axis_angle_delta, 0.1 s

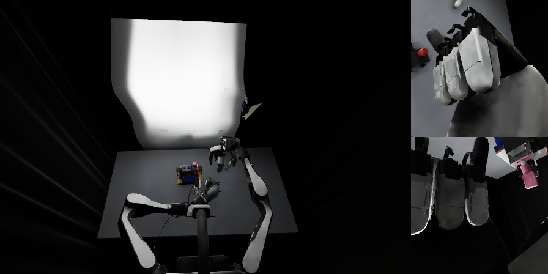R 527 -106 173, -62 48 -62, -78 -40 48, 90, tips 24 135 75, 29 17 84, 25 75 10, 40 75 -2, 55 74 -17. L 441 -38 101, 46 19 -87, 36 -93 -1, 66, tips 31 -121 73, 33 -28 76, 16 -73 11, 30 -72 -4, 44 -72 -18. Camera -43 -9 1192, 62 -3 -79, -2 -100 3

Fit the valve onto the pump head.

right position: 0.0 0.0 0.0; rotation: -0.23 0.74 0.64 0.1; gripper: 9.5; thumb: 0.0 0.0 0.0; middle: 0.0 0.0 0.0
left position: 0.0 0.0 -0.5; rotation: 0.11 -0.99 0.08 0.6; gripper: 7.2; thumb: 0.0 0.0 0.0; index: 0.0 0.0 0.0; ring: 0.0 0.0 0.0
